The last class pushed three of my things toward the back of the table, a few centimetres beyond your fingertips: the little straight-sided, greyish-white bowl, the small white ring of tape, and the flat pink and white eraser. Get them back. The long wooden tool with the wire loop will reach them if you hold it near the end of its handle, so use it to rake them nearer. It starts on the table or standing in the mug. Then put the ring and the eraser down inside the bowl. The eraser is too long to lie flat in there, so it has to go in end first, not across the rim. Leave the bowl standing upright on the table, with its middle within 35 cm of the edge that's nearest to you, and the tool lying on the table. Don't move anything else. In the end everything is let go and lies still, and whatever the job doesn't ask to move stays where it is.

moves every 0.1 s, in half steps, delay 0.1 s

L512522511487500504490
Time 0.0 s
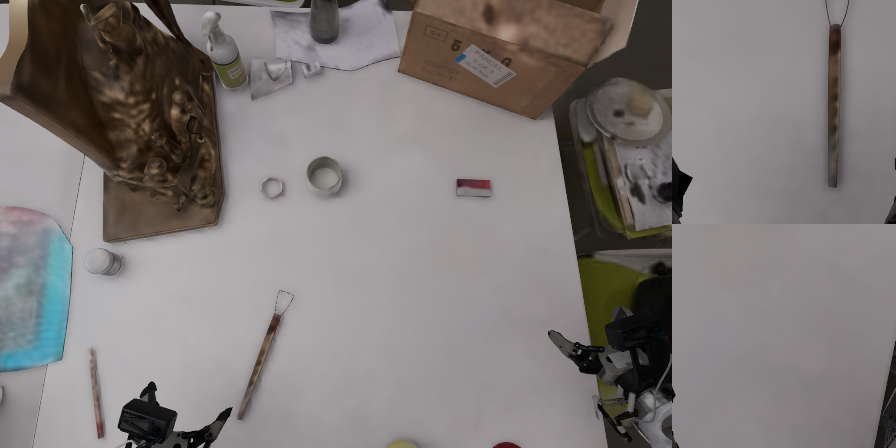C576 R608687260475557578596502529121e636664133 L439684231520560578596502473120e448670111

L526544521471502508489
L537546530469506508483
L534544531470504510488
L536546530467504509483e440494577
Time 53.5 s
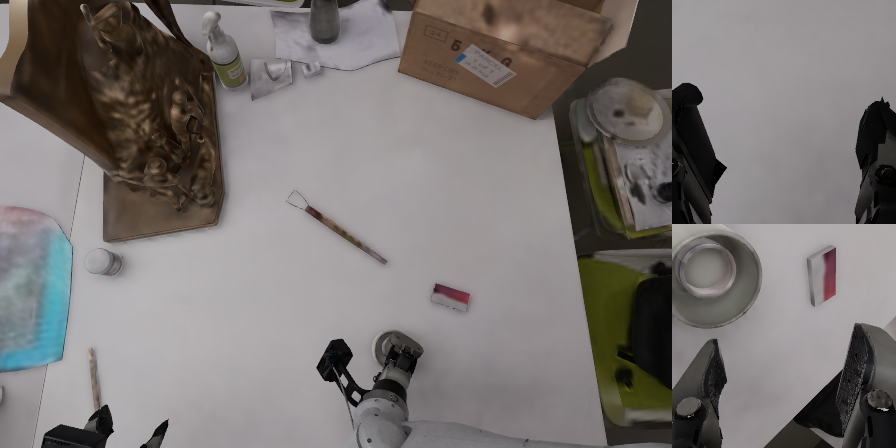C576 R529698245528582550540443572066e575601212 L420675223514564576598500481080e413630096

R489508516493496504500e508512504
R487510525489496506500e514518504
R488512534487496506500e516526505
R488516540485494507500e519532506
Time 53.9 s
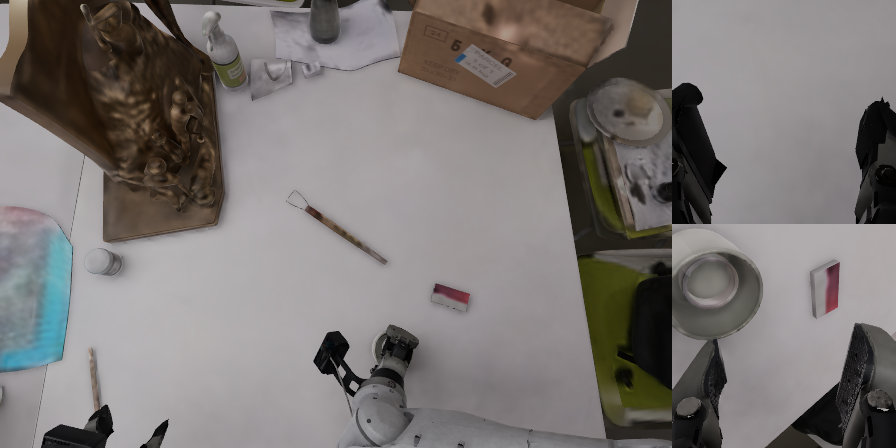C576 R527700248524586546538448577066e577604213 L420675223514564576598500481080e413630096

R493520547484494508500e521536506
R502522550482496510500e523538505
R512526553482496510500e527540504
R524530553480496509500e526542502
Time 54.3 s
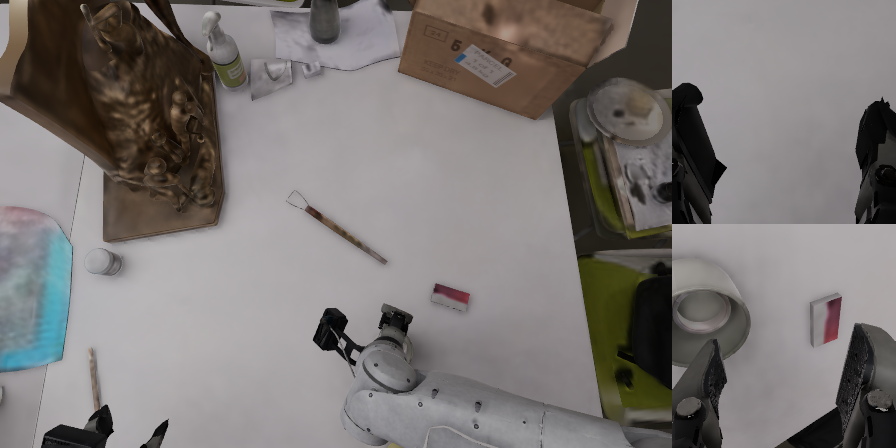C576 R526703258517592536536461585066e582611214 L420675223514564576598500481080e413630096

R534536550480496509500e527544499
R545538546480498509500e529544499
R555542538480498509500e528544497
R562542534480498509500e530540494
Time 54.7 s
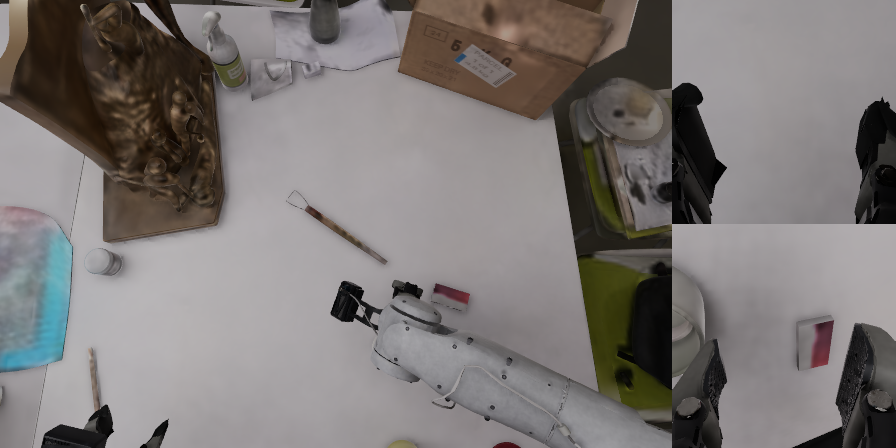C576 R534710267510597522533476591066e587619213 L420675223514564576598500481080e413630096

R568544526480498509500e527538493
R569542517482500508500e527536493
R568540509484500508500e525532492
R560536503485500507500e521528493
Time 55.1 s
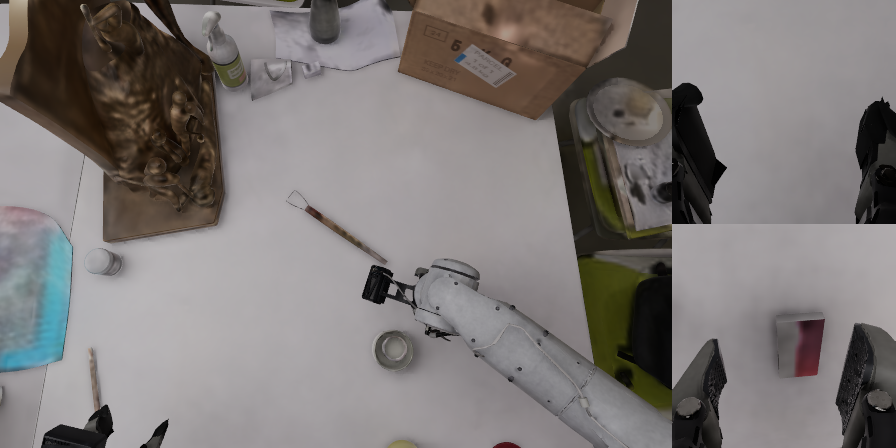C576 R547718272503600508532491594066e593626212 L420675223514564576598500481080e413630096

R553530501489502504500e515522493
R538522500492502503500e509516495
R523514499e507510496
R508508499e504504499
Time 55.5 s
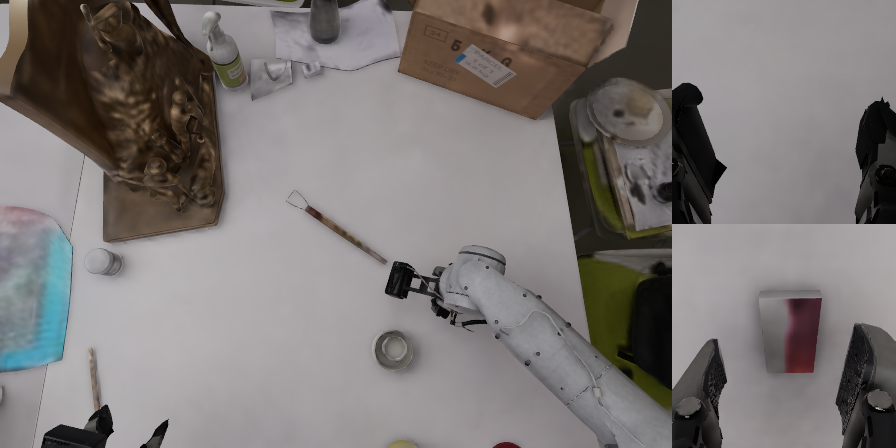C576 R556723272501600501532499595066e595630211 L420675223514564576598500481080e413630096

R501504497
hold
hold
hold
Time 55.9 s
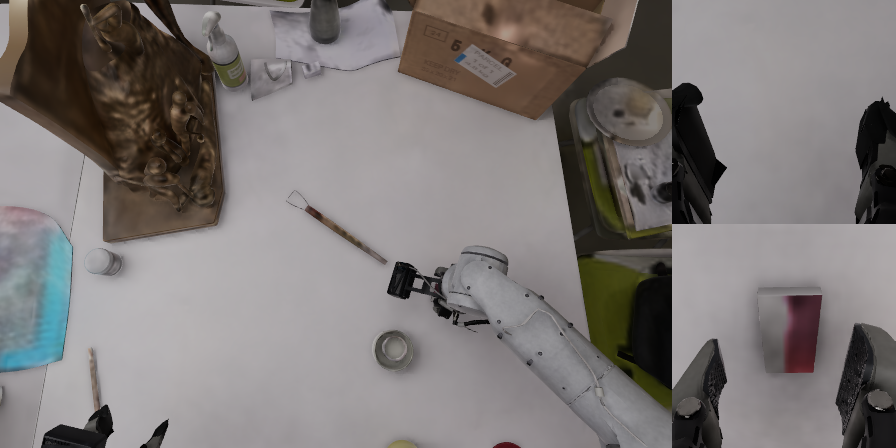C576 R557724272501600501532499595066e596631211 L420675223514564576598500481080e413630096

hold
R503520501
R508540504
R508546499
R503540497
R499526498
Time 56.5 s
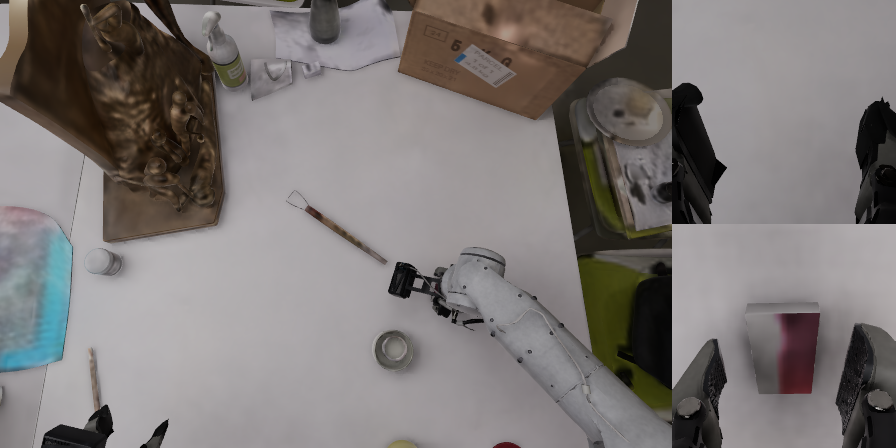C576 R558730273500600501532499595066e593634210 L420675223514564576598500481080e413630096

R499516498
R500508500498500501460
R499504498498498501460
R497500499500500500460
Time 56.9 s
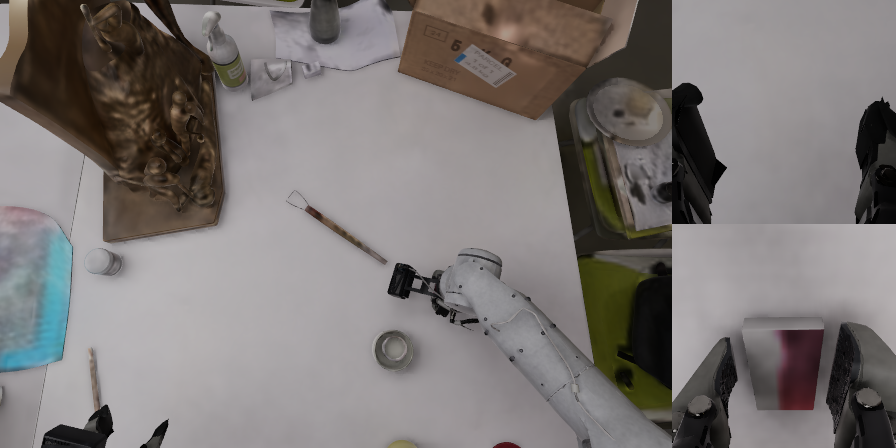C576 R558733273500600500532500595047e591636210 L420675223514564576598500481080e413630096

R497500499500500500460
R500500500500500500460
R500500500500500500460
R497466499
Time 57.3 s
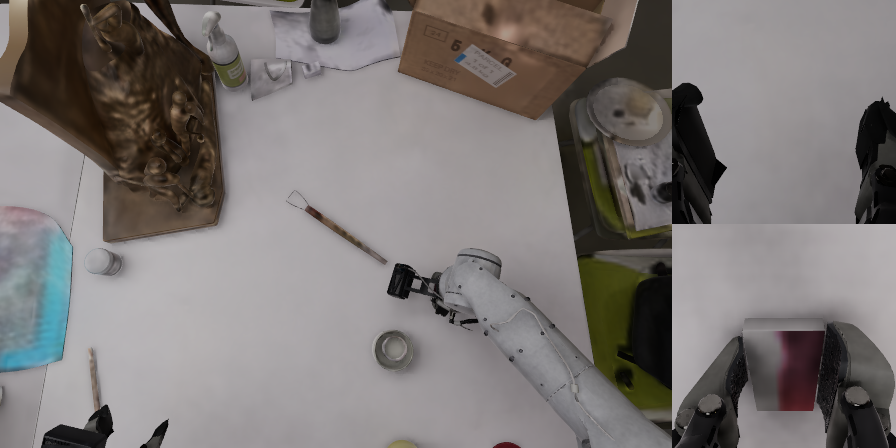C576 R558733272500600500532500595041e592635210 L420675223514564576598500481080e413630096

R495432497501500504490
R484422495506502513490
R479430488508502518490
R468444475510502524490
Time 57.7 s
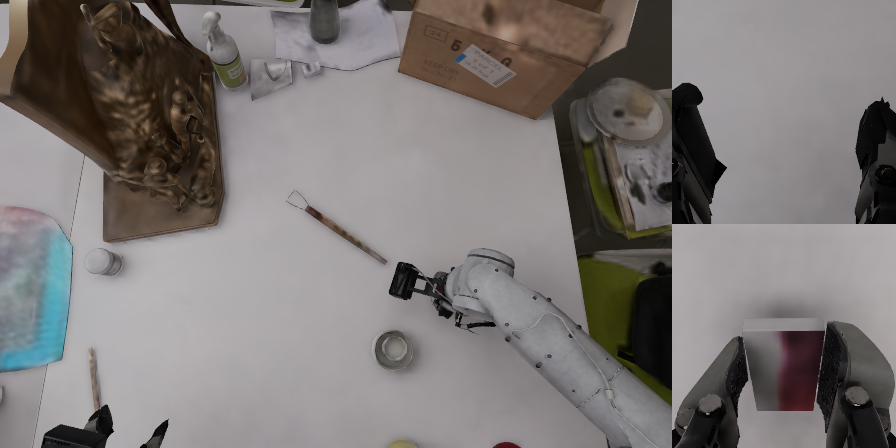C576 R556722271495600502533500594041e601630210 L420675223514564576598500481080e413630096

R461452471514504529490
R459458465515504531490
R459460465515504533490
R456462464513504533490
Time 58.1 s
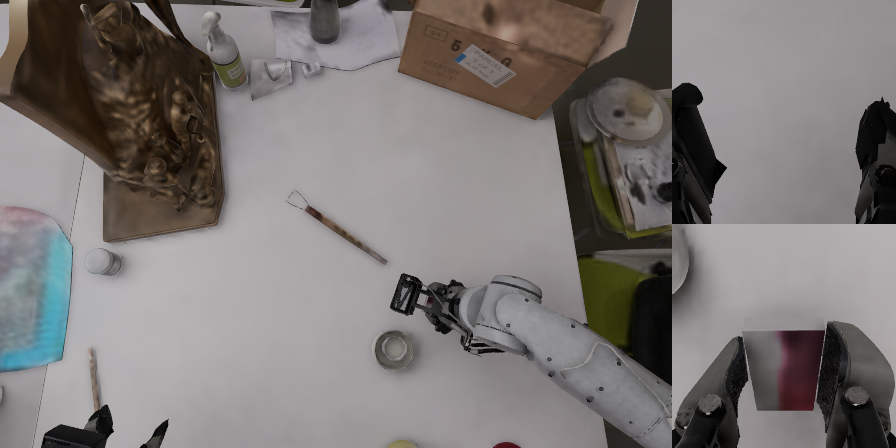C576 R548713265474596513537498593041e617627206 L420675223514564576598500481080e413630096

R457466462513504533490
R457472462513506533490
R459478459513506533490
R459484459513504532490
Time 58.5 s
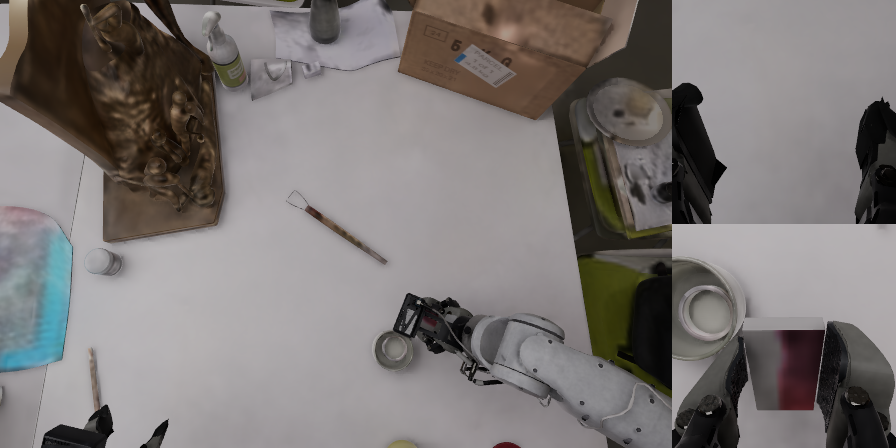C576 R539706259452585524542497591041e629628198 L420675223514564576598500481080e413630096

R459488459513504532490
R463490464512504530490
R470494466508504525490
R475494475507504521490
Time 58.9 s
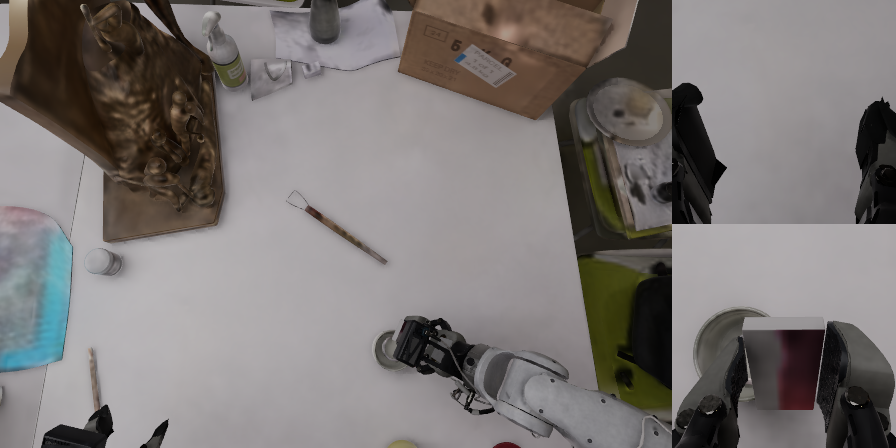C576 R530703252436569534545498589041e635633192 L420675223514564576598500481080e413630096

R486496484504502511490
R490498489503502508490
R487494492506502511490
R487496487506502511490
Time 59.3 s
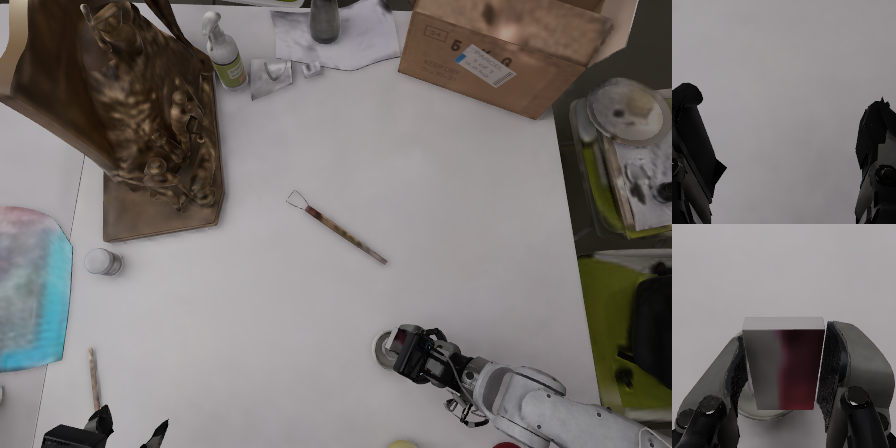C576 R527702249431563537547499588041e636635190 L420675223514564576598500481080e413630096

R490498489503502508490
R490498489503500508490
R490498491504502507490
R490498491503502508490
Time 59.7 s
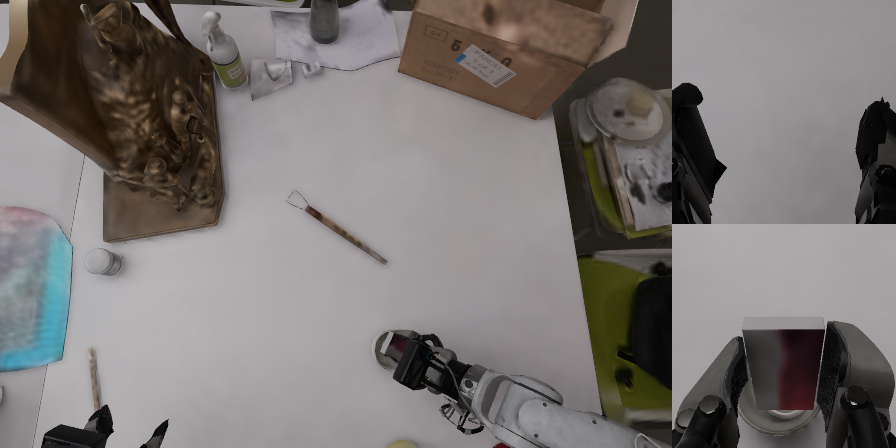C576 R525701247427556540548499588041e637637188 L420675223514564576598500481080e413630096

R492500490502500506490
R498500494
hold
hold
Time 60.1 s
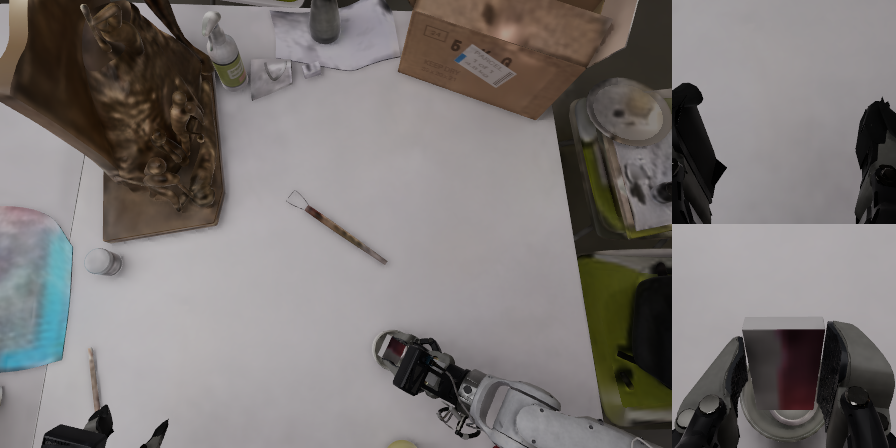C576 R523700246426553541548500588041e637638187 L420675223514564576598500481080e413630096

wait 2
R502520499
R505540496
R506550494
R504546494
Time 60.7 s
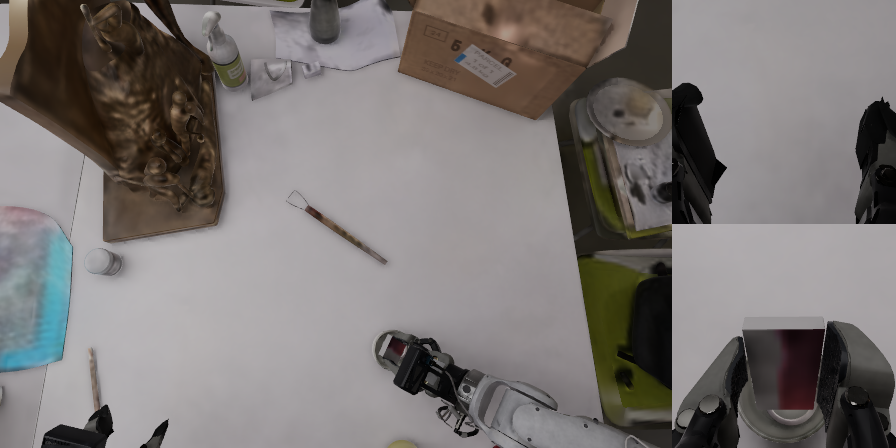C576 R524705245426553541548499588041e636639187 L420675223514564576598500481080e413630096

R503538497
R504532494
R504522494
R503516497
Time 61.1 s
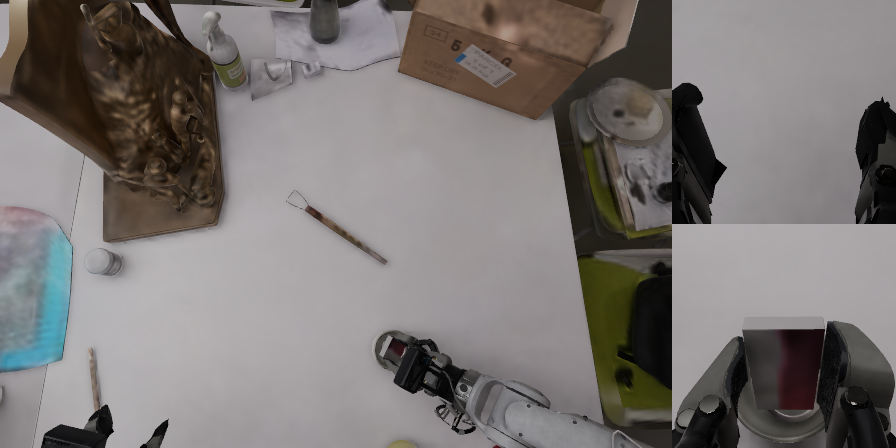C576 R525712245426553541548499588041e635642187 L420675223514564576598500481080e413630096

R502506499500500500520
R499502498500500500520
R497500499500500500517
hold
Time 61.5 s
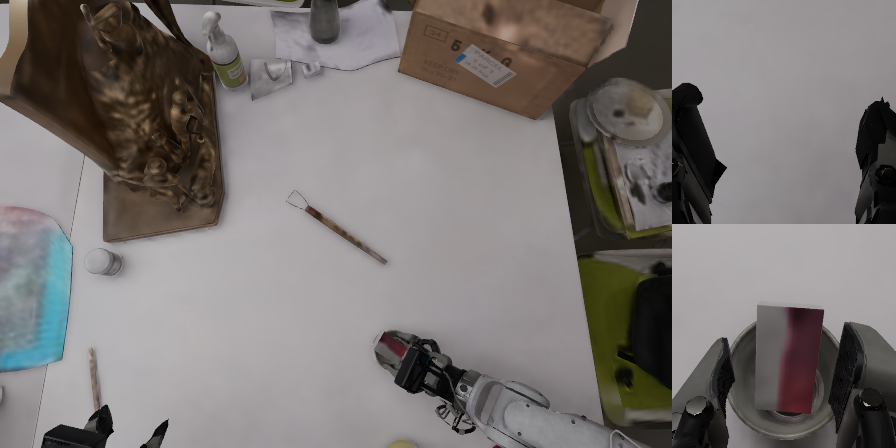C576 R526713244426553541548499587058e635642186 L420675223514564576598500481080e413630096

hold
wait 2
R512482492
R523462486
R532446489
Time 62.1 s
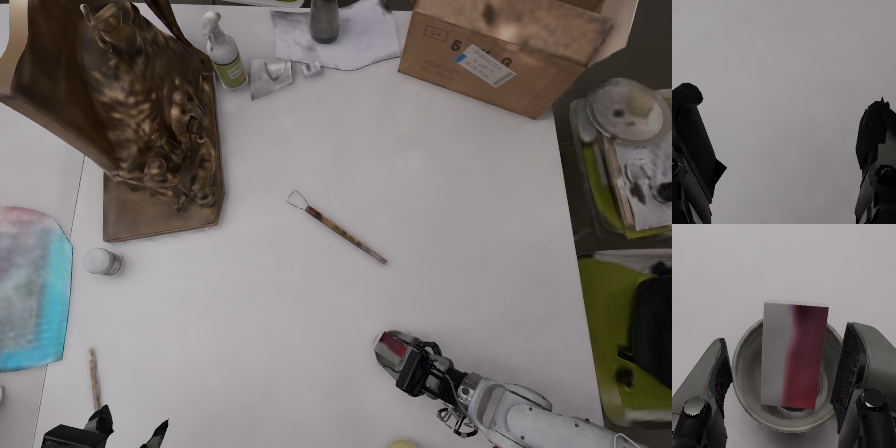C576 R527711243426553541548500588059e637641185 L420675223514564576598500481080e413630096

R532438489
R532424487501500502515
R530414488501500502515
R528410490502500499522
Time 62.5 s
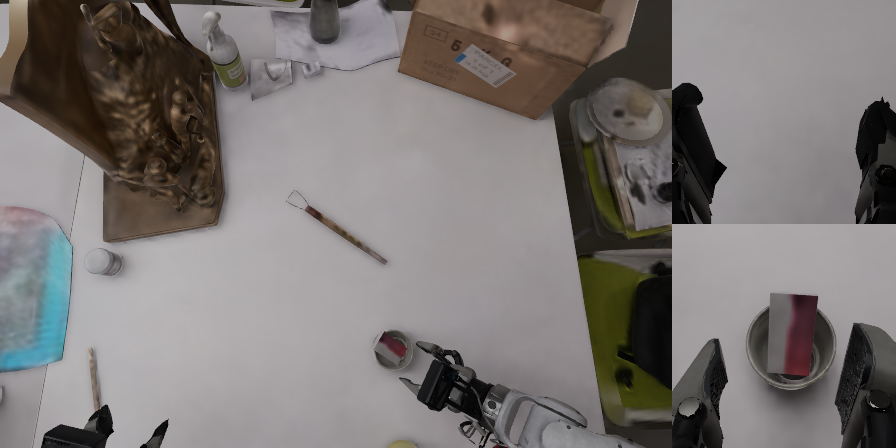C576 R533698239426553541548501588069e644634179 L420675223514564576598500481080e413630096

R528410489502500499515
R521430493503500501512
R516452497503500501505
R508478499
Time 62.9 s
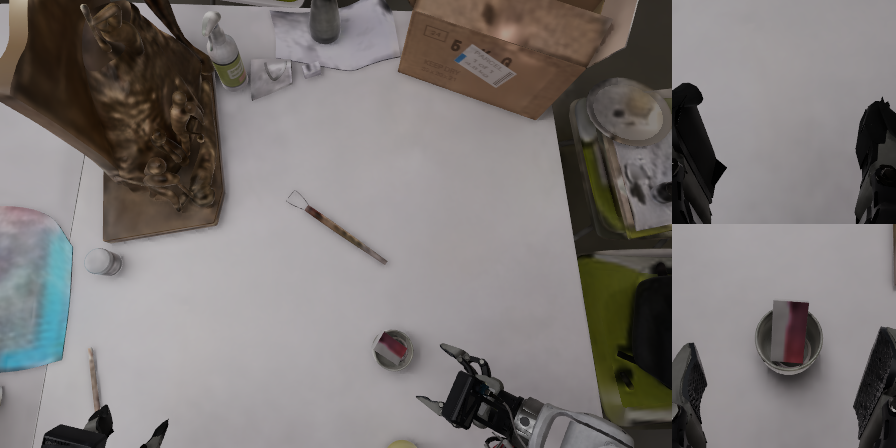C576 R537684237426553541548500588088e650627173 L420675223514564576598500481080e413630096

R503492503
hold
hold
hold
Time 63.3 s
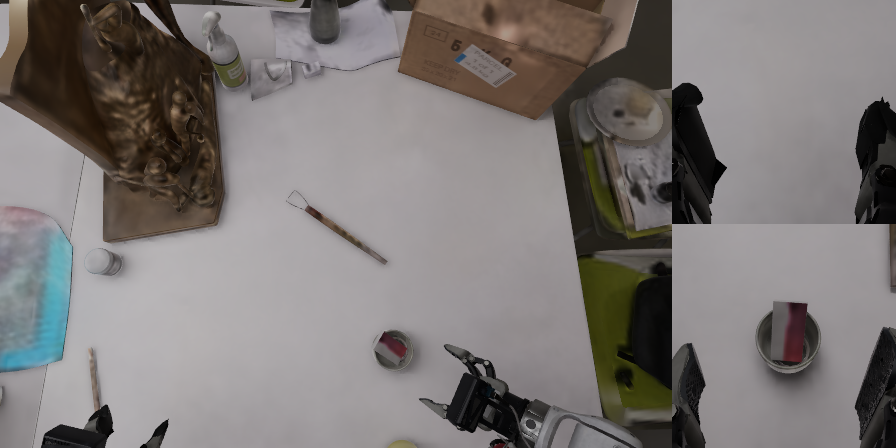C576 R538682237426553541548500588090e651626172 L420675223514564576598500481080e413630096

hold
hold
hold
hold
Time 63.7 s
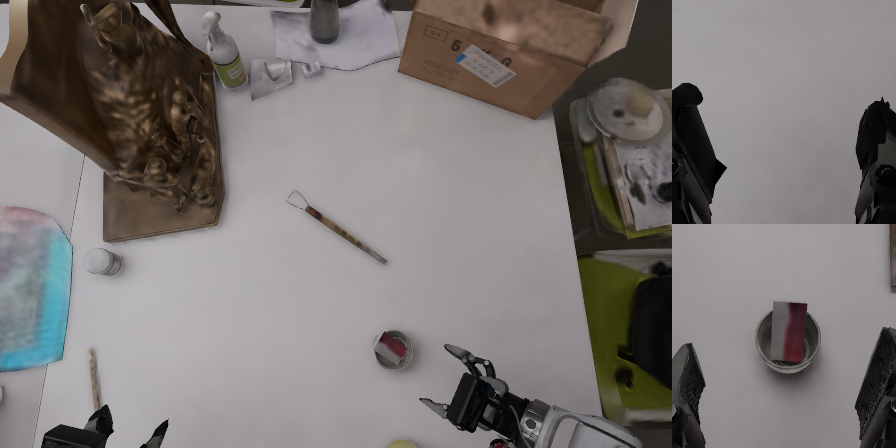C576 R538682237426553541548500588090e651626172 L420675223514564576598500481080e413630096

hold
hold
hold
hold
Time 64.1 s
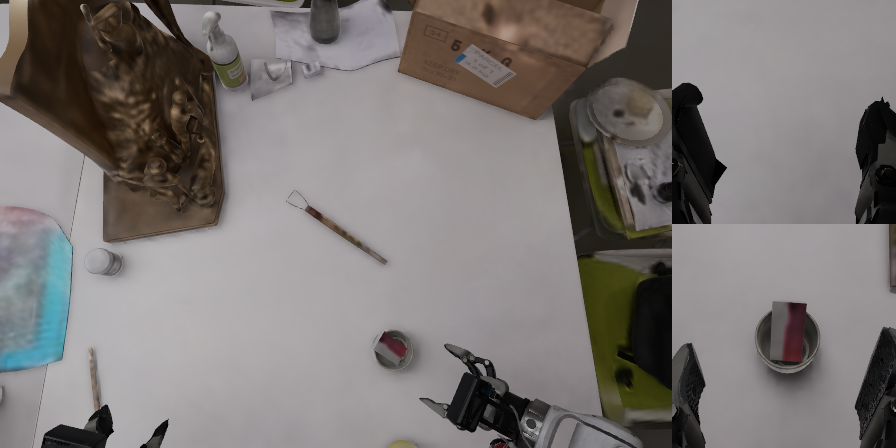C576 R538682237426553541548500588090e651626172 L420675223514564576598500481080e413630096

hold
hold
hold
hold
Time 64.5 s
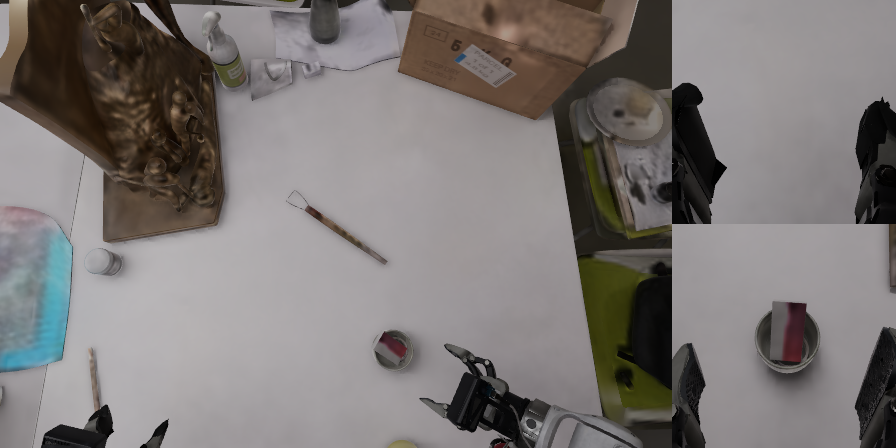C576 R539682237426553541548500588090e651626172 L420675223514564576598500481080e413630096

done
